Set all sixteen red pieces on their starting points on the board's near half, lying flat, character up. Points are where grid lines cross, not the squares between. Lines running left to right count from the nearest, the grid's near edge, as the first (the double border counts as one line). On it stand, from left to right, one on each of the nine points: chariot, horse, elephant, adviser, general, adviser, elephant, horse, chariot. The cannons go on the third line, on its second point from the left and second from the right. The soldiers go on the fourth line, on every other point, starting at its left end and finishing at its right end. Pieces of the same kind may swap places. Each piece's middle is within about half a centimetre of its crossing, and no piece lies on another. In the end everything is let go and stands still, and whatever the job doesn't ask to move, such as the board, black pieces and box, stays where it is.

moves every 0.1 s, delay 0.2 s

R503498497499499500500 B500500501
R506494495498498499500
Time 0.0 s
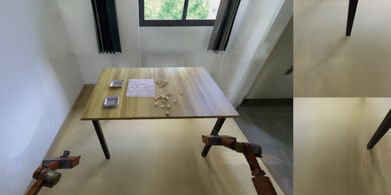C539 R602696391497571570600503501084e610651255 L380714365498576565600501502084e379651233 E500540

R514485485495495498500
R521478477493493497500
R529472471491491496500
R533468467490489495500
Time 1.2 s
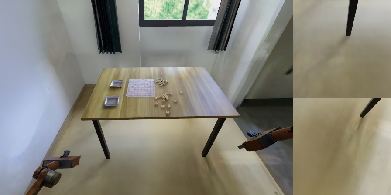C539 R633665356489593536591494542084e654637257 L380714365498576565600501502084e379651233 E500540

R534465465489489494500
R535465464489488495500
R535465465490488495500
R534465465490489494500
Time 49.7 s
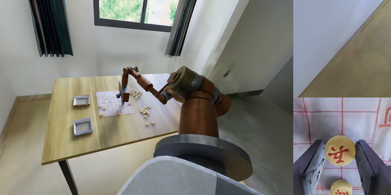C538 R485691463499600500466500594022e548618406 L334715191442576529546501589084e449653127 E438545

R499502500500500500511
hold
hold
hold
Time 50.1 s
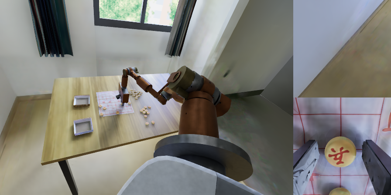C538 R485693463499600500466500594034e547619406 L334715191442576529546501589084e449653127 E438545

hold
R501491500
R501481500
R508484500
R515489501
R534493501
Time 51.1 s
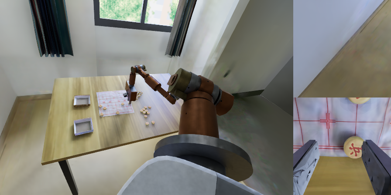C538 R501686464499600499466500594033e563615406 L334715192442576529546501589084e449653128 E438545

R564501501
R560501501
R559501501
R540504501
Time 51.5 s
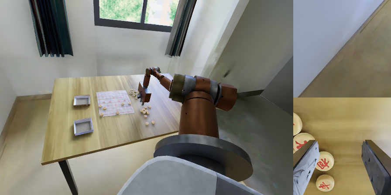C538 R527686465499600500466500594033e584611403 L334715192442576529546501589084e448653128 E438545

R526508500
R509509499
R500510498
R498505499
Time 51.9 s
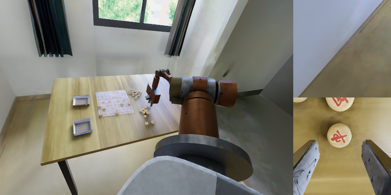C538 R541687466500600500466500594033e594607400 L334715192442576529546501589084e449653128 E438545

hold
hold
hold
R499506500
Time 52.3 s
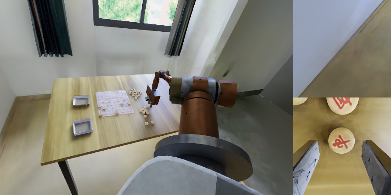C538 R541689465499600500466500594033e593608399 L334715192442576529546501589084e449653128 E438545

R498512500
R499511500
R499509500
R500505500500500500479
R500502499500500500479
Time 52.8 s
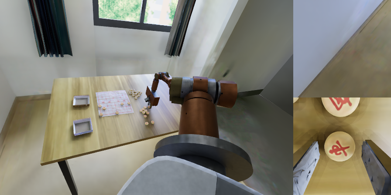C538 R541693465499600500466500594033e592609399 L334715192442576529546501589084e449653128 E438545

R500501500500500500490
R500500500500500500490
R500500500500500500490
hold
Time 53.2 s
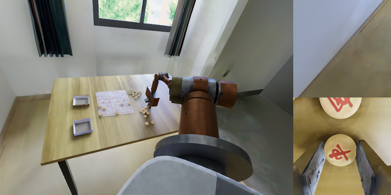C538 R541694465499600500466500594023e592610399 L334715192442576529546501589084e449653128 E438545

R499491500
R500481500
R493483495
R484487492
R465492481
R448496472
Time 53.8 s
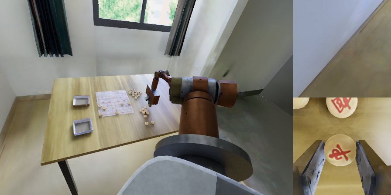C538 R539688464500600500467500594023e592609400 L334715192442576529546501589084e449653128 E438545

R440498467
R440497469
R458502478
R474506487
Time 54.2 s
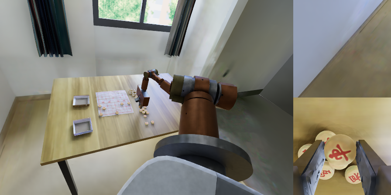C538 R518687452500600500467500594023e584615399 L334715192442576529546501589084e449653127 E438545

R487507494
R493507498
R497506499
R498503500
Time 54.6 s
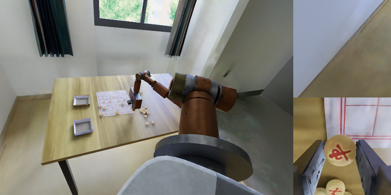C538 R508688447499600500466500594023e577619399 L334715192442576529546501589084e449653128 E438545

hold
hold
hold
hold
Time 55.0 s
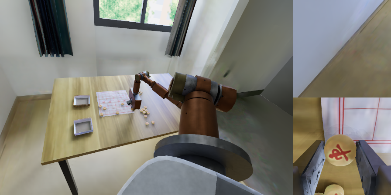C538 R507690447499600500466500594023e576620398 L334715192442576529546501589084e449653128 E438545

R499504500
R498507500
R499509500
R499508501
R499505500500500500514
R499502500500500500510
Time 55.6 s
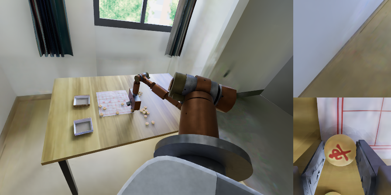C538 R507693447499600500466500594023e576621398 L334715192442576529546501589084e449653128 E438545

hold
hold
hold
hold
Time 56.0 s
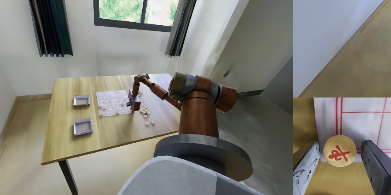C538 R506694447500600500466500594033e575621398 L334715192442576529546501589084e449653128 E438545

R500491500
R500481500
R508484502500503500500
R514489504500507500500
R527494506500513500500
R538497509500517500500
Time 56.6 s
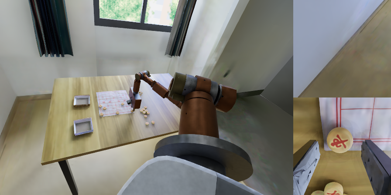C538 R508688447499600500469500595033e578619398 L334715192442576529546501589084e449653128 E438545

R532501507500514499500
R521503504500509500500
R508505501500504500500
R500507499
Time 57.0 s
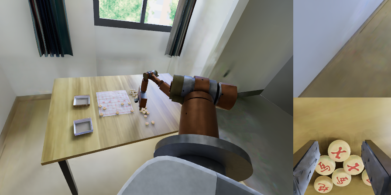C538 R521687451500600500489500599033e585617396 L334715192442576529546501589084e448653128 E438545

R497506499
R498503500
hold
hold
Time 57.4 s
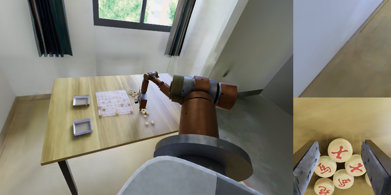C538 R521689450500600500491500600033e585618396 L334715192442576529546501589084e449653128 E438545

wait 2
R500506499
R500511499
R500511499
R499509500
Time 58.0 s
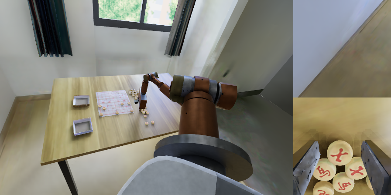C538 R521691450500600500491500600033e585619395 L334715192442576529546501589084e449653128 E438545

R503505500
R507502500
R505501500500500500480
R501501500500500500480
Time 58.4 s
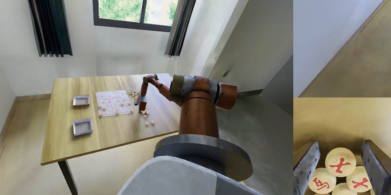C538 R522694450500600500491500600033e585620394 L334715192442576529546501589084e449653128 E438545

R500500500500500500490
R500500500500500500490
R500500500500500500491
hold
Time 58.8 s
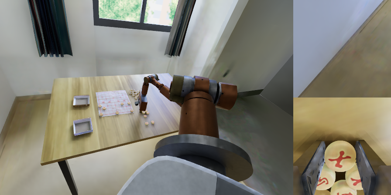C538 R523694450500600500491499600022e586620394 L334715192442576529546501589084e449653128 E438545

hold
R500490500
R500481500
R492483498500498500490
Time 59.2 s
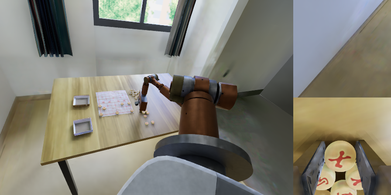C538 R523694450500600500491500600022e585619394 L334715192442576529546501589084e449653128 E438545

R482486495500496500490
R460492488500492500490
R443496483500488501490
R437496482500487501490
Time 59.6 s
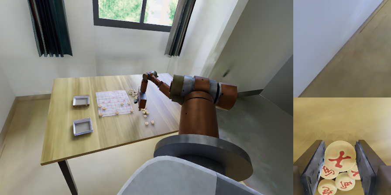C538 R518688448501600500487500599022e583619396 L334715192442576529546501589084e449653128 E438545

R435497480500487500490
R453501486500491500490
R472506493500495501490
R485508497
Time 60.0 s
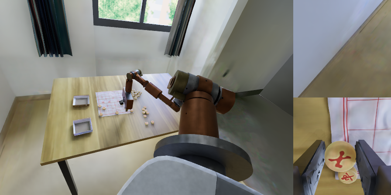C538 R492687440499600500469500595022e566623399 L334715191442576529546501589084e449653127 E438545

R492507499
R496505500
R498503500
hold
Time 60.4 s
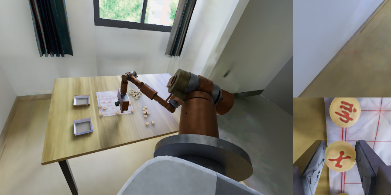C538 R486690439499600500466500594022e560625398 L334715192442576529546501589084e449653128 E438545

hold
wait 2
R499503501
R498506501
R497508500
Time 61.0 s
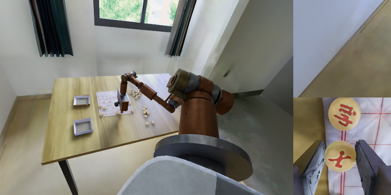C538 R486690439499600500466500594022e560626398 L334715192442576529546501589084e449653128 E438545

R498508501
R499505501500500500514
R499502500500500500511
hold
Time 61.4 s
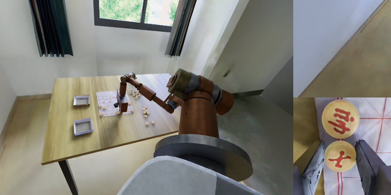C538 R485693439499600500466500594027e559626398 L334715192442576529546501589084e449653128 E438545

hold
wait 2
R500491500
R500481500
R510483501500505500500
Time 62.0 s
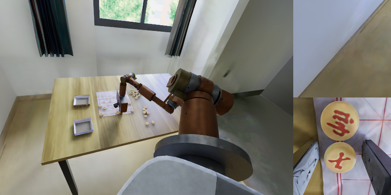C538 R485694439500600500466500594033e559626398 L334715192442576529546501589084e449653128 E438545

R519487503500509500500
R541493506500519500500
R560496508500529500500
R571498508500533499500
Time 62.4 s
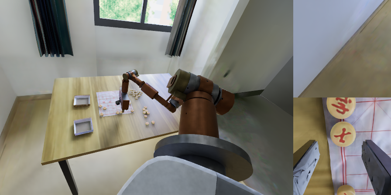C538 R490687440499600500477500597033e564625398 L334715192442576529546501589084e449653128 E438545

R576499508500535499500
R572500509500533500500
R569501508500531500500
R548504504500522500500
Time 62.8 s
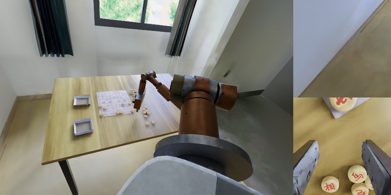C538 R520686445500600500527500596033e584623391 L334715192442576529546501589084e448653128 E438545

R529507502499513499500
R512508501499506500500
R500508498
R498505499
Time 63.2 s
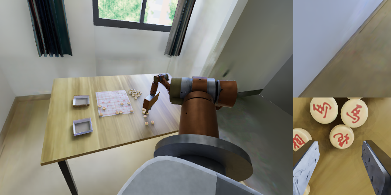C538 R538687446500600500553500585033e595622384 L334715192442576529546501589084e448653128 E438545

R499503499
hold
hold
hold
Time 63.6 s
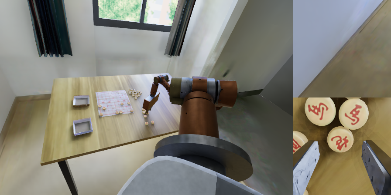C538 R538689446499600500554500584033e594622384 L334715192442576529546501589084e448653128 E438545

hold
R500505500
R501511500
R501511499
R500509499
R500505500500500500479
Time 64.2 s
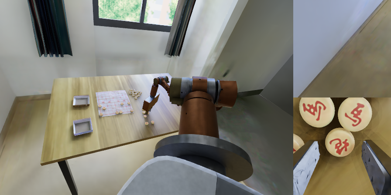C538 R538692446499600500554500584033e594623383 L334715192442576529546501589084e448653128 E438545

R499502501500500500479
R499501501500500500491
R500500500500500500491
R500500500500500500491
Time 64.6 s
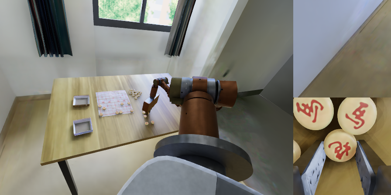C538 R538694446499600500554500584022e594624383 L334715192442576529546501589084e448653128 E438545

hold
R499491500
R500481500
R494484501500495499490
R486488505500489500490
R468492511500476500490
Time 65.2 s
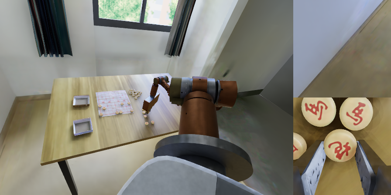C538 R538690446500600500553500585022e593623384 L334715192442576529546501589084e448653128 E438545

R454495516500466500490
R446496517500461500490
R442495520501459501490
R444496519501461501490
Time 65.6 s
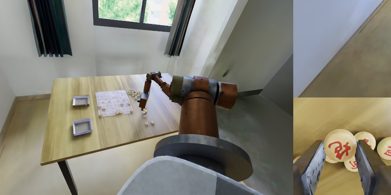C538 R523687451500600499514500599022e585620394 L334715192442576529546501589084e449653128 E438545

R446497518500462501490
R462500513500474501490
R476503508500486501490
R488507503500494500490
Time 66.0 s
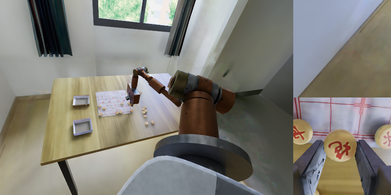C538 R501687458499600500458500591022e568617404 L334715191442576529546501589084e449653127 E438545

R492507501
R496505500
R498503500
hold
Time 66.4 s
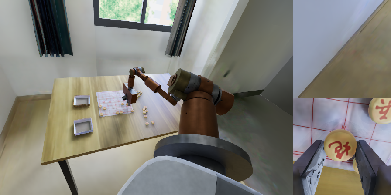C538 R496689459499600500450500587022e562617406 L334715192442576529546501589084e449653128 E438545

hold
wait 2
R500503499
R499506499
R499508500
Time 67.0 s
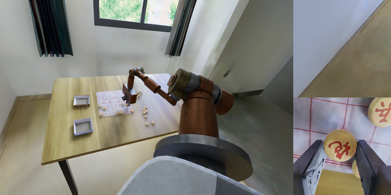C538 R496690459499600500450500587022e561618405 L334715192442576529546501589084e449653128 E438545

R499508501
R499505500500500500514
R500502500500500500511
hold
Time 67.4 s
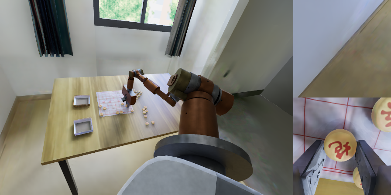C538 R496693459499600500450500587026e561619405 L334715192442576529546501589084e449653128 E438545

hold
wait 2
R500491500
R500481500
R510483501500496500500
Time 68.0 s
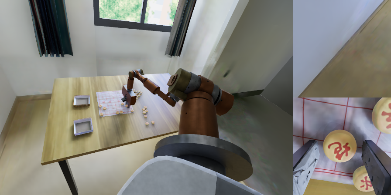C538 R496693459500600500450500587033e561618405 L334715192442576529546501589084e449653127 E438545

R518487502500493500500
R541492503500486499500
R561496505500479500500
R570498506500477500500
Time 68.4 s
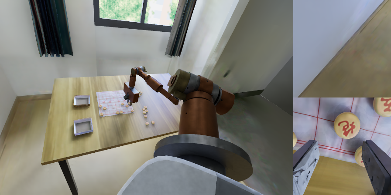C538 R501687459499600500442500582033e567615406 L334715191442576529546501589084e449653128 E438545

R571499506500477499500
R552504503500485498500
R531507502500492499500
R511509500500496500500
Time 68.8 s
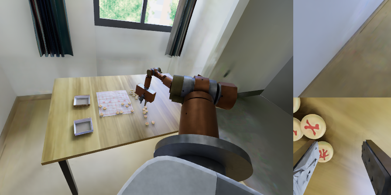C538 R529686462500600500419500559033e588606404 L334715192442576529546501589084e448653128 E438545

R500510498
R498506499
hold
hold
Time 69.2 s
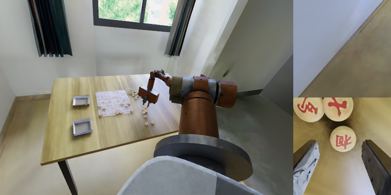C538 R532689462500600500416500554033e592605403 L334715192442576529546501589084e449653128 E438545

hold
R498505500
R497510500
R498510500
R500508500
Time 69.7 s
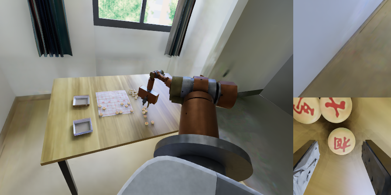C538 R532691462500600500416500554033e591606403 L334715192442576529546501589084e449653128 E438545

R500505500500500500479
R499503500500500500479
R500501500500500500490
R500500500500500500490
